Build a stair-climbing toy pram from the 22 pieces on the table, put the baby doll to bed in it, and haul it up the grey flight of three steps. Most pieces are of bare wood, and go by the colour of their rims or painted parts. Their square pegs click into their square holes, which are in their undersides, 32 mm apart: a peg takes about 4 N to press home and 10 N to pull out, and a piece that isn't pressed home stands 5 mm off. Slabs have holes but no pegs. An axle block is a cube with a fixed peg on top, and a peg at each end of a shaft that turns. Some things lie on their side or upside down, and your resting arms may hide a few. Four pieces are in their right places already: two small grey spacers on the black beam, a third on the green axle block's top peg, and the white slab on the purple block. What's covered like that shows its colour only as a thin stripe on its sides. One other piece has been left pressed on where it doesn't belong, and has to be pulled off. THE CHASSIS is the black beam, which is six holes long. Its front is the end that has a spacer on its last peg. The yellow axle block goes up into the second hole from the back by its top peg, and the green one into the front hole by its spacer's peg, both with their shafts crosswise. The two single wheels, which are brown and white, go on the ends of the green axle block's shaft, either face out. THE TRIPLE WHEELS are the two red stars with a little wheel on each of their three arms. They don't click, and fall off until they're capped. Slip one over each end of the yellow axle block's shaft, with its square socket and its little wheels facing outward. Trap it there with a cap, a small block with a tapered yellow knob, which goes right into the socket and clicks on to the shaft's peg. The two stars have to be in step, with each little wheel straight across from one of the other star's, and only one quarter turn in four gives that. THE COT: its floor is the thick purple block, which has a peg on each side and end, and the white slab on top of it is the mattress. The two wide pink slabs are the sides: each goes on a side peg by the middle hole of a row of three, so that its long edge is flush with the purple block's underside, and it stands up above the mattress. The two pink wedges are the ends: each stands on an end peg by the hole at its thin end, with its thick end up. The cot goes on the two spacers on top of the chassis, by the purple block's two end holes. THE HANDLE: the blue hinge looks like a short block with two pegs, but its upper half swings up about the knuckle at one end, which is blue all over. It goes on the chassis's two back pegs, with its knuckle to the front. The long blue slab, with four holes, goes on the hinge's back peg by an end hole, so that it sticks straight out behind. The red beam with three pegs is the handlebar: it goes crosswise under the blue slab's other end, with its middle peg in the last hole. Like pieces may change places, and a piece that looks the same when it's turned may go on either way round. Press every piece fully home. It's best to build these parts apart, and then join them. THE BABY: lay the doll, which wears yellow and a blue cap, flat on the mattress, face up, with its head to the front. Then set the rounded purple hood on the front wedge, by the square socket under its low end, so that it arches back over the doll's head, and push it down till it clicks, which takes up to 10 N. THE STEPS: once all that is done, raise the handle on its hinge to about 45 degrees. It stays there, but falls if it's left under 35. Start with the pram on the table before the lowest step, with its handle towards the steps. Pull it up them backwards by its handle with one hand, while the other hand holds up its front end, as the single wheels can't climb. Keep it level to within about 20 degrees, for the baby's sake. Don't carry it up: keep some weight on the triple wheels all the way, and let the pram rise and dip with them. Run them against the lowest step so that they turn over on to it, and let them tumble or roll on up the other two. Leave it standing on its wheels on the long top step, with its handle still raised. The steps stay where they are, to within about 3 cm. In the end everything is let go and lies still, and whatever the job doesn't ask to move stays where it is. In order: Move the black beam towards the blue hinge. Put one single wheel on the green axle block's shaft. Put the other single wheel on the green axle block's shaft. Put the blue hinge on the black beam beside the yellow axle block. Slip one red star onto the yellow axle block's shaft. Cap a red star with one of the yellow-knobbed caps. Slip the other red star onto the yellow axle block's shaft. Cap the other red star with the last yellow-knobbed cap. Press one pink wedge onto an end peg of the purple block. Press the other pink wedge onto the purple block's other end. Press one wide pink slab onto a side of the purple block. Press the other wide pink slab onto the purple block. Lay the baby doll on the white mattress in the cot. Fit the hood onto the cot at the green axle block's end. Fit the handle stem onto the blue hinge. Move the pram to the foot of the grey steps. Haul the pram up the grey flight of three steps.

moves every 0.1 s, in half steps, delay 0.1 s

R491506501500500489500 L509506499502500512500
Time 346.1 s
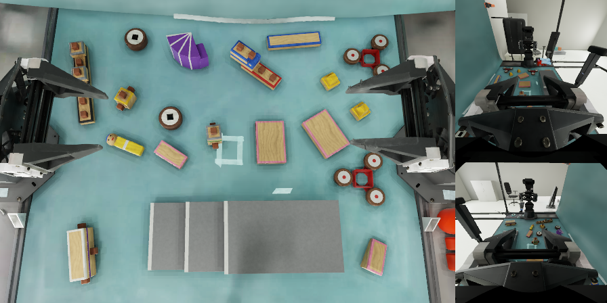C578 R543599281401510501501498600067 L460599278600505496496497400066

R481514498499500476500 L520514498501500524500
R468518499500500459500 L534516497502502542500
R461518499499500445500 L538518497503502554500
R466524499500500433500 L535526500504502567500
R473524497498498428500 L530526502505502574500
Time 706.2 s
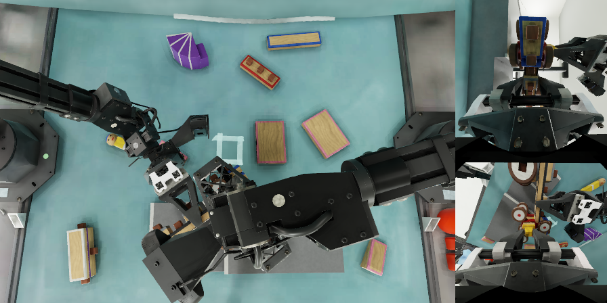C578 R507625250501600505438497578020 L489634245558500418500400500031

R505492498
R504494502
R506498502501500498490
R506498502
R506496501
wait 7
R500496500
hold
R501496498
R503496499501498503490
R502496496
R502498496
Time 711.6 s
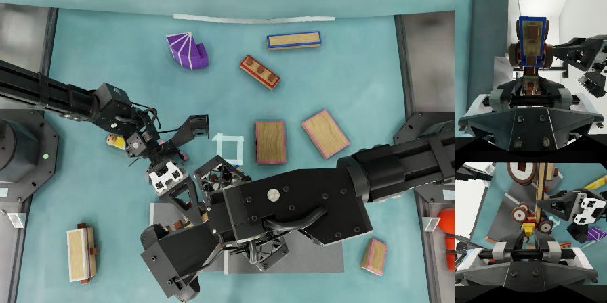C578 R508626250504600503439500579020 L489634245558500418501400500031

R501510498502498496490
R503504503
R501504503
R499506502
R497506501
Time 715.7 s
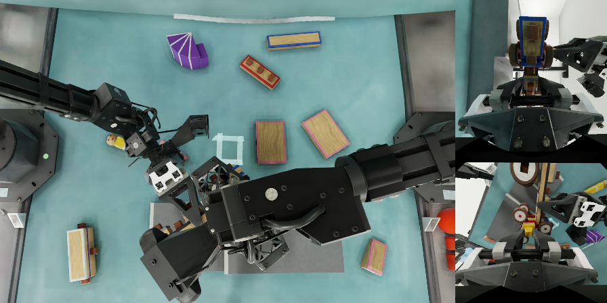C578 R507626250504600503437500577020 L489634245558500418501400500031

R502504505
R504504506
R503504503
R502504505
R502504505
R503504503
R503504503
R503504503
R503506503
R503504503
R503504503
R503504503
R502504505
R503504503501498498490
R505504504502494496490
R504504506501504498490
R504504506501514498490
R504504506501506498490
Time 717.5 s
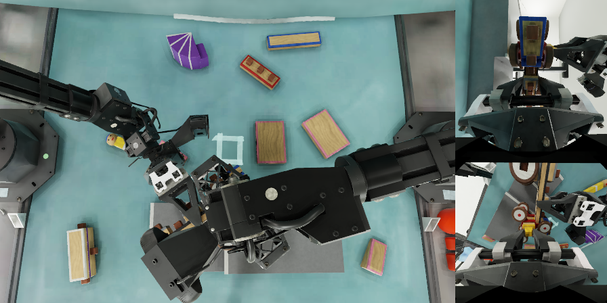C578 R507626251504600503437500578020 L489634245558500418501400500031

R504504506499492497490
R505504504500498496490
R504504506501512498490
R503504503501504498490
R503504503501492498490
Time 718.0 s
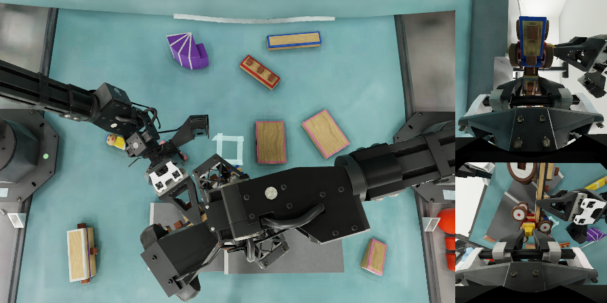C578 R508626251505600503438500579020 L489634245558500418501400500031

R504504506501498498490
R505504504501512498490
R506504502499504497490
R505504504500490496490
R506504502500498496490
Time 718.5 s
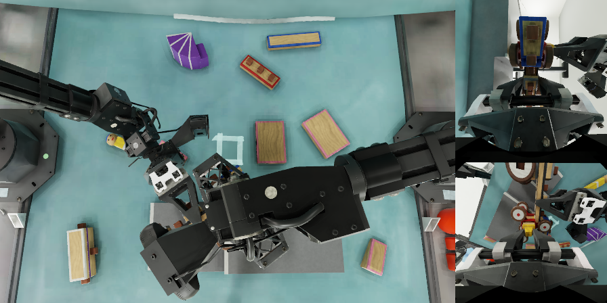C578 R508626251505600504438500578020 L489634245558500418501400500031

R506506502502512496490
R503504503501508498490
R502506501501498498490
R501506503
R501504503
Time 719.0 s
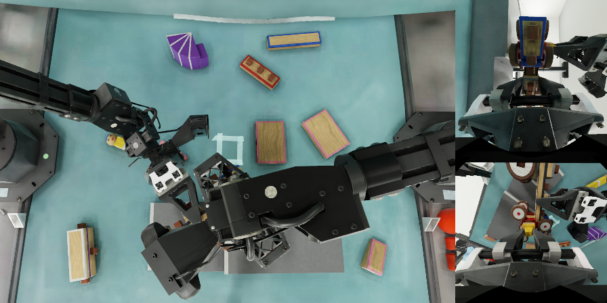C578 R508626251506600504438501579020 L489634245558500418501400500031

R502506501
R502506501
R502504501
R502504501
R502504501
R502504501
R502504501
R502504501
R502504501
R502504501
R502506501
R502504501
hold
R500504500498500499490
R498506499
R498504499
R496504498499500502490
R497504497
R496504498
hold
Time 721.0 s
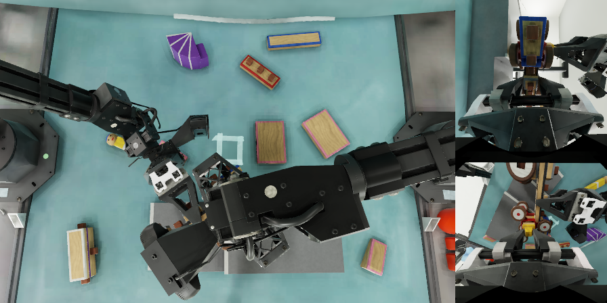C578 R508626251505600503438500578020 L489634245558500418501400500031

R501506498
R501504498
hold
hold
hold
hold
R501506498
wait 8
R500502500498498499490
R500504500498494499490
R500506500499500497490
R499508502501510498490
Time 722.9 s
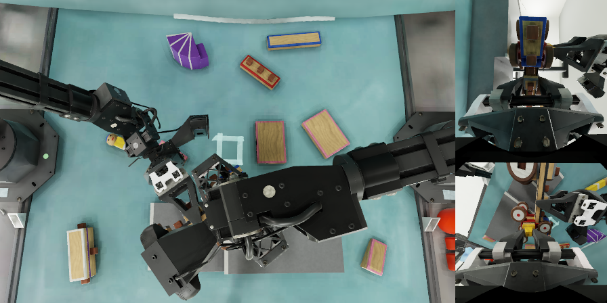C578 R507627251505600503437501578020 L489634245558500418501400500031

R500506500501502498490
R500506500501492498490
R500506500501498498490
R500508500501508498490
R500508500501504498490
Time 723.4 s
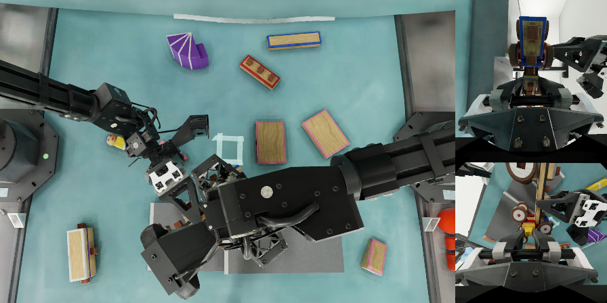C578 R507627251506600503439501579020 L489634245558500418501400500031

R500508500501498498490
R500506500
R500506500
R499506502
R499506502
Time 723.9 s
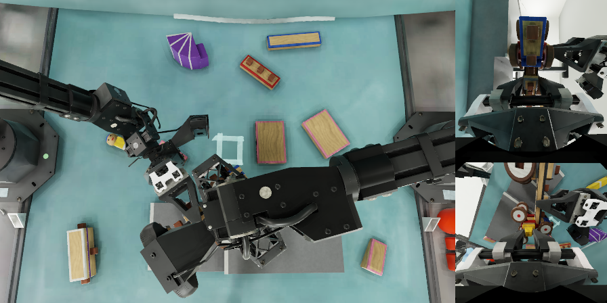C578 R507628251506600503439501579020 L489634245558500418501400500031

R500504500
R500504500
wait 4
R500504500
R498508499498500499490
R502516501500500496490
R506524502499500493490
R507532505499502491490
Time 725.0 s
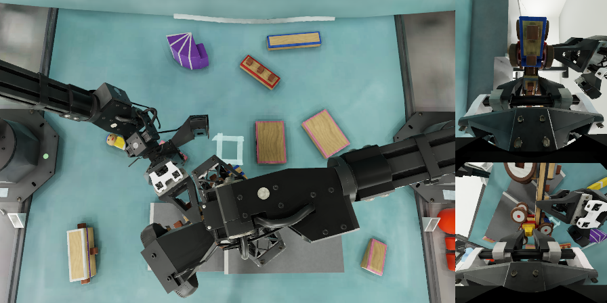C578 R507628251506600503438501579020 L489634245558500418501400500031

R510542507501502487490
R508538506503502488490
R508538506502502490490
R508538506501502487490
R509538508503502488490
R508538506503502488490
R508538506503502488490
R504518502500500496490
R498496499497500501490
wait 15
R500504500498502499515
R499502497498502499515
R498500499498502499512
R498500506
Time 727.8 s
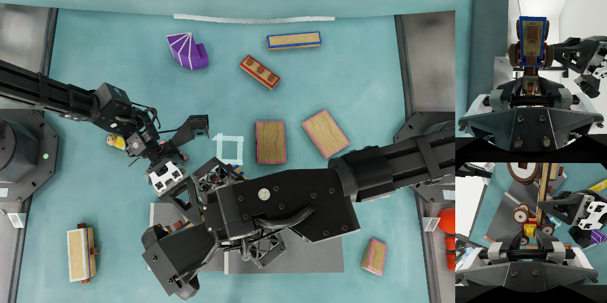C578 R508629250507600502438502578031 L489634245558500418501400500031

R497500507
R497500507
R498500506
R497500507
R497500507
R497500507
R498502506
R497500507
R498500506
R497500507
R498500506
R497500507
R497500507
R497502507
R497500507
R497500507
R498500506
R497500503
R497476503 L500484500
R497452503 L500470500
R516428487496500516500 L525460513507490494490
R537414470491498531500 L548450525514480487490
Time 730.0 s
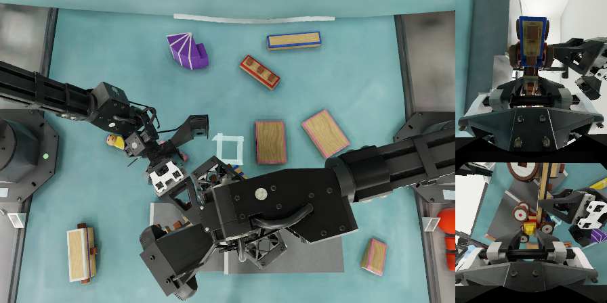C578 R508626251509600503438503578033 L489633245558503418504400499031

R568416457486494542513 L576448545521468481490
R589428449483492545513 L596448560523462477490
R616472458489490526507 L601450569525458478490
R633510468496490505500 L599448573526458479490
R641548475504486484500 L595442577526456480490
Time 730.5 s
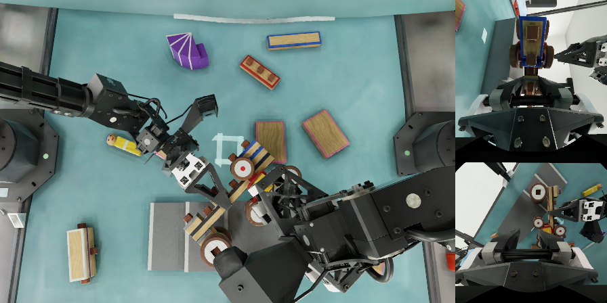C578 R528618243488599496435496576045 L506632255577514438502402480031

R638566476510482476500 L592436580525456482490
R634578466511476479500 L587432587525456487490
R629584457508472486500 L581432591524456489490
R626586454504466495500 L573428594525456493490
R623586457500464500500 L568424596521454496490
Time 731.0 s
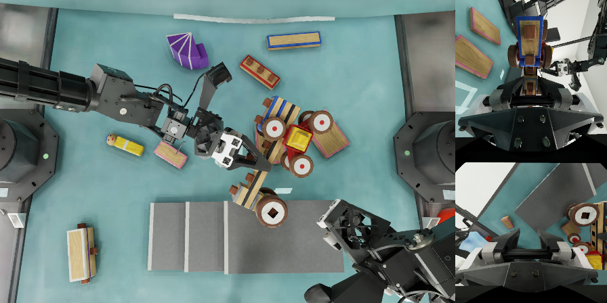C578 R558636236503600502422501562045 L522629272592524469511408464031

R617580469499466502500 L557420596519454502490
R608574481497468501500 L551414595516456504490
R586564491497474501500 L537414581511460509490
R571560497497480501500 L529414571508464512490
R541552500499490502500 L515420552502472516490
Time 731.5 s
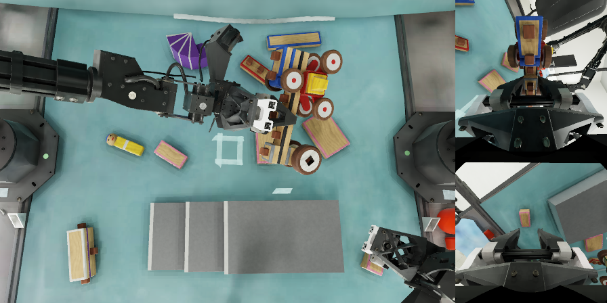C578 R579651232502600503410501544045 L530626290592539501536415461031

R518544499 L508422538498478521490
R504526500 L498434519494484525490
R503514499 L491444505484488528490
R504508500 L483462493482490532490
R504504500 L479478489483492534490
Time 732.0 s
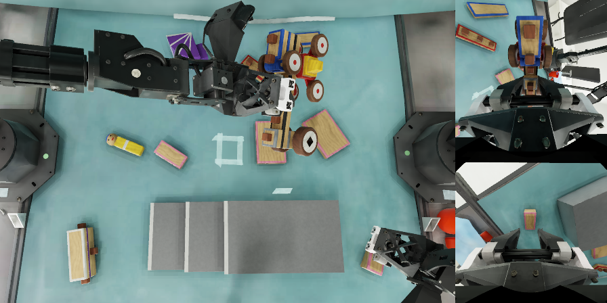C578 R582657232501600502409500541045 L528626296576565511565429473031

R503504499 L473494486484492539490
R504504500 L468516489484490543490
R504504500 L461528490485486546490
R504504500 L456528492489484547490
R503504499 L453520493490484548490
